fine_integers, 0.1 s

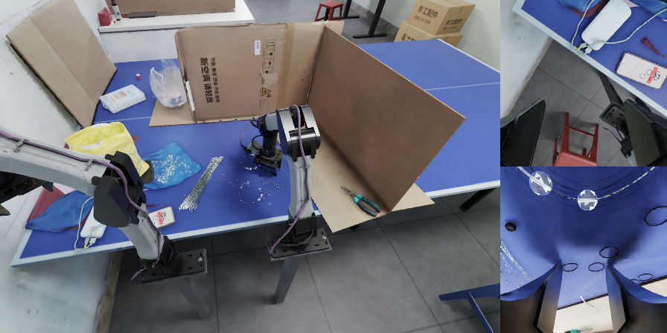R 344 -217 13, 0 -1 -100, 82 -57 0, 48. L 97 476 330, 45 31 -84, 57 -82 1, 87. Camera -306 14 793, 66 -12 -75, -18 -98 0
34410,-21671,1255,27756,14523,-140,4790,9725,47583,33009,-27325,-8575,-8142,8700

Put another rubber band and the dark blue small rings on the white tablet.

34018,-21423,755,27906,14601,-320,4131,9740,47578,33012,-27326,-8570,-8142,8700
